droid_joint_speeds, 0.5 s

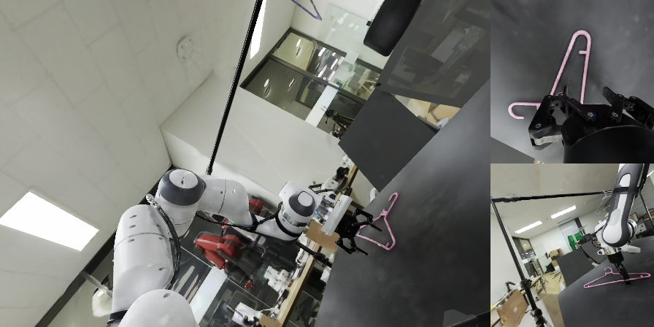R joints 13 45 1 -104 0 148 -36, 620 160 13, -1 0 -100, -76 65 1, 86. Camera -57 -547 340, 69 70 19, 47 -24 -85

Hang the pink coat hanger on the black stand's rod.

[-0.01, 0.00, 0.01, -0.01, 0.00, 0.01, 0.00, 0.85]
